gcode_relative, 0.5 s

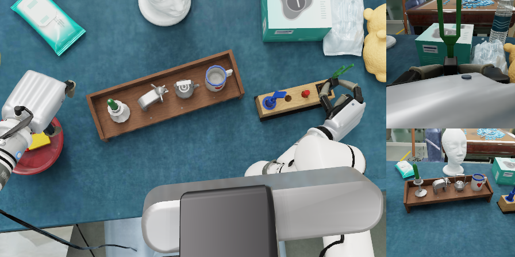R 431 -378 133, 97 12 -21, 12 -99 -3, 16, tips -6 78 129, -6 121 135, -13 89 82, -31 89 77, -50 95 73. L 403 220 284, -4 -10 -99, 91 -42 1, 62, tips -6 53 131, -6 134 139, 6 83 82, 24 84 76, 43 90 74. Camera 210 -16 1111, 15 -2 -99, -12 -99 0

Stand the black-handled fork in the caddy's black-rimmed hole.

T1 G91 G1 X-0.1 Y0.4 Z-10.2 A0.0 B0.0 C0.0 S0.0
T2 G91 G1 X0.0 Y0.0 Z0.0 A0.0 B0.0 C0.0 S67.7
